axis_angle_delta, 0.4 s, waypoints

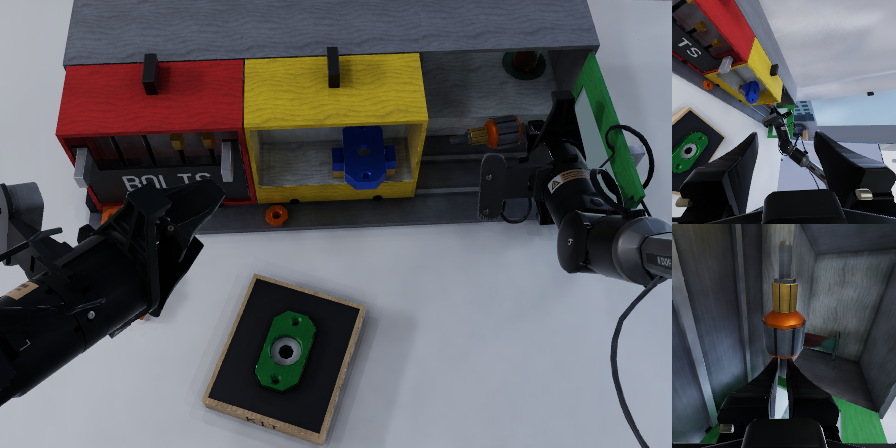R 505 -218 58, 91 4 -42, 42 7 91, 9. L 254 124 282, 74 -58 -34, 14 -37 92, 61. Camera -9 17 755, 48 0 -88, 1 -100 0

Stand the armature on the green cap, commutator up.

right position: -5.1 1.5 3.0; rotation: 0.60 0.79 -0.11 8.5; gripper: 0.0
left position: 0.4 -1.3 -1.1; rotation: 0.68 -0.72 -0.14 11.4; gripper: 4.4
